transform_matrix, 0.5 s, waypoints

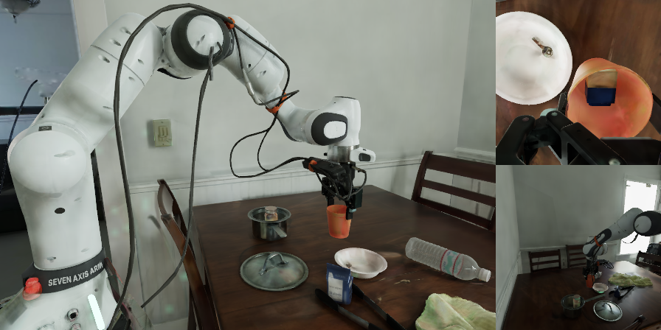R 666 -211 134, 1 3 -100, 34 94 3, 76. Camera -127 -606 482, 70 68 -21, 69 -72 -4
matrix: -0.942 0.335 0.008 0.666 0.336 0.942 0.025 -0.211 0.001 0.027 -1.000 0.134; gripper: 0.076

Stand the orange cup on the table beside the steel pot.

matrix: -0.958 0.286 0.003 0.693 0.286 0.958 0.000 -0.158 -0.003 0.001 -1.000 0.119; gripper: 0.036
